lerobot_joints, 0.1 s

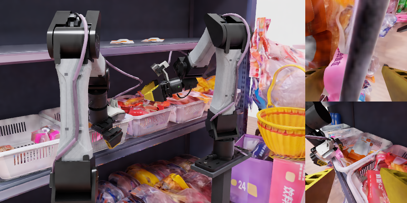R joints -24 84 43 -15 -74 -54, 324 -220 169, 53 82 -23, 84 -55 -2, 79. L joints -41 105 68 -33 -2 39, 309 -5 55, 28 -19 -94, -95 -21 -24, 94. Camera -482 489 412, 71 -66 -25, -68 -73 0
{"right_j1.pos": -23.8, "right_j2.pos": 84.1, "right_j3.pos": 43.0, "right_j4.pos": -15.3, "right_j5.pos": -73.9, "right_j6.pos": -54.5, "right_grip.pos": 84, "left_j1.pos": -40.8, "left_j2.pos": 104.7, "left_j3.pos": 67.8, "left_j4.pos": -33.0, "left_j5.pos": -2.3, "left_j6.pos": 38.9, "left_grip.pos": 100}

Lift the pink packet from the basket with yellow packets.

{"right_j1.pos": -23.8, "right_j2.pos": 84.1, "right_j3.pos": 43.0, "right_j4.pos": -15.3, "right_j5.pos": -73.9, "right_j6.pos": -54.5, "right_grip.pos": 85, "left_j1.pos": -41.5, "left_j2.pos": 104.6, "left_j3.pos": 67.7, "left_j4.pos": -32.9, "left_j5.pos": -2.4, "left_j6.pos": 38.8, "left_grip.pos": 100}
